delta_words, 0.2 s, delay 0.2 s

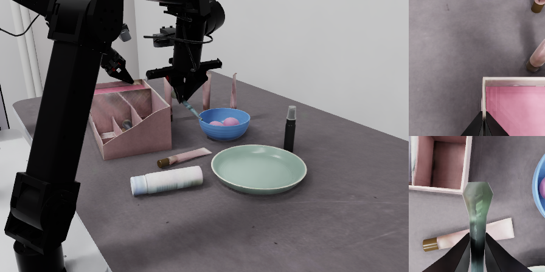R -49 273 830, -13 94 32, 88 -3 47, 12. L -214 304 1086, 59 77 24, 38 0 -92, 2. Camera 415, 0 40 92, 100 0 0

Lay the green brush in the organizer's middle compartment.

R left 104 up 10 away 51 tipaway 4 cw 6 tipright 1 close 12 L right 0 close 2
